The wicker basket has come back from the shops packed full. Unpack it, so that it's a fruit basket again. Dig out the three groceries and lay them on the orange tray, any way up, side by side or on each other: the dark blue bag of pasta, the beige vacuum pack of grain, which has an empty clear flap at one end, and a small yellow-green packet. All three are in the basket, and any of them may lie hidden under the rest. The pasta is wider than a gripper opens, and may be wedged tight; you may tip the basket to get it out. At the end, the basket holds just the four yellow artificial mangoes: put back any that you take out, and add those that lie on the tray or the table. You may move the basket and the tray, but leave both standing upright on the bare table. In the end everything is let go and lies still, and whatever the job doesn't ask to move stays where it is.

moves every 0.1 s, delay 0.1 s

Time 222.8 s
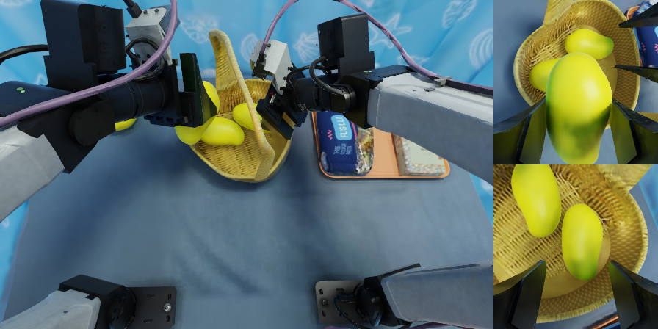C567 R517612327429560537538489592069 L486598320553558562585462463063

R533484459491507500500 L534527498498511488490
R524491467492504500500 L524523497497508491490
R524492467494504498500 L525525496497508491490
R529494465495505496500 L527527494497510490490
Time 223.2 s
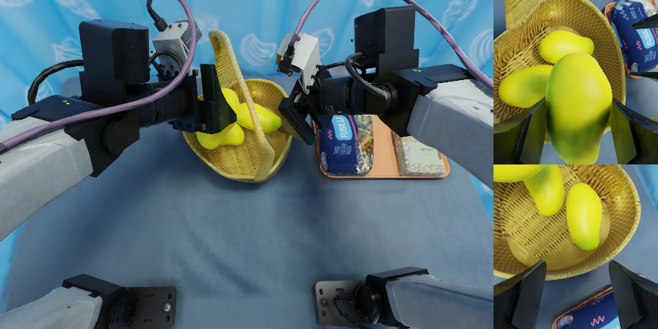C567 R523607321432563538543492590069 L493602320562553558578456456063

R535490463497507495500 L531534492495511489490
R539488462498508494500 L533540489493514491490
R539490462498508493500 L534540488494515492490
R528498468496505494500 L525530489495512494490
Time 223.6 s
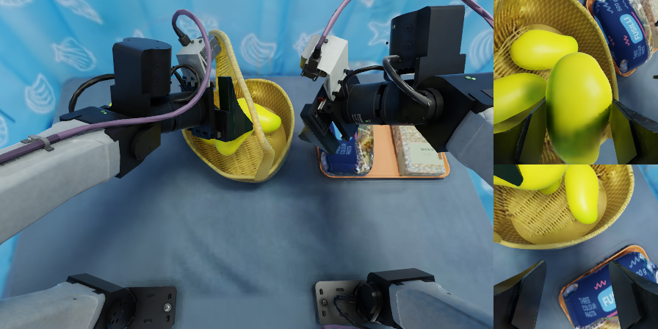C567 R534601314439565545550488586069 L502611319573549547568448449063

R519502472496503496500 L516534484493512500490
R513504477496502497500 L509536481491513506490
R511503481497502498500 L506535483491511507490
R507500487499501499500 L503533483492513512490
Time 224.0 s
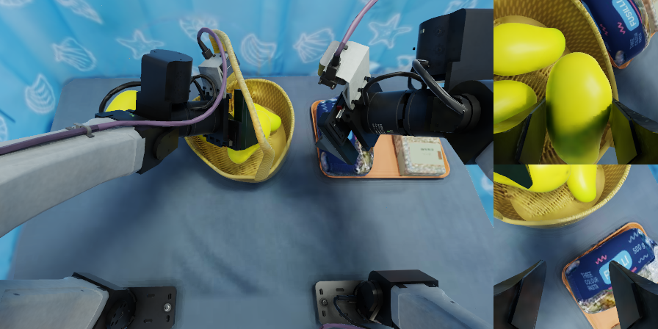C567 R539600310443569545552487585069 L508618317577552537563447443063

R504500491501501500500 L499531481493516516490
R503500493 L497533481493518521490
R503499493 L494538479493518524490
R503500493 L490538479492513521490
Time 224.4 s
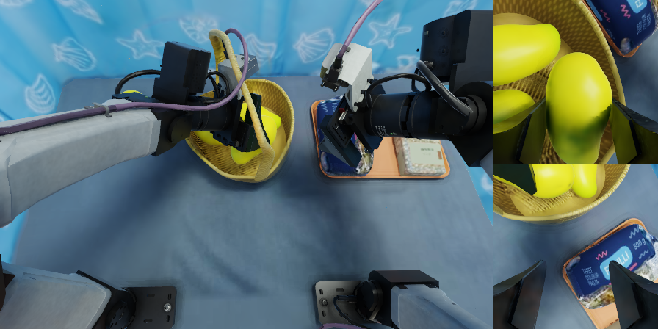C567 R540600309444569545552487585069 L510619316575560527560455433063

R502500493 L487539479492512521490
R502500493 L486537481492512521490
R503500493 L488533484493510519490
R502500495 L488531483493509518490
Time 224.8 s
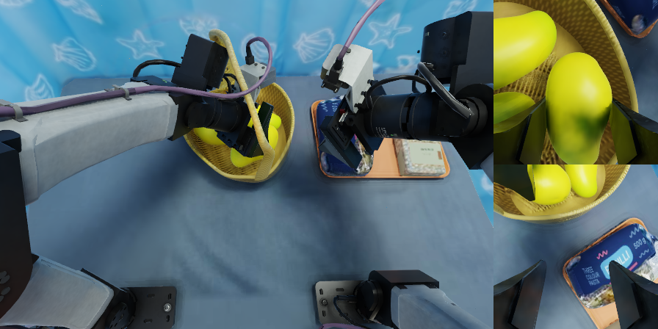C567 R540600308444569546552486584069 L510624315569570519557463427063

R501500497 L488530482493509518490
R499501498 L490527485493508515490
R499501498 L491525486493506513490
L491522487494504510490
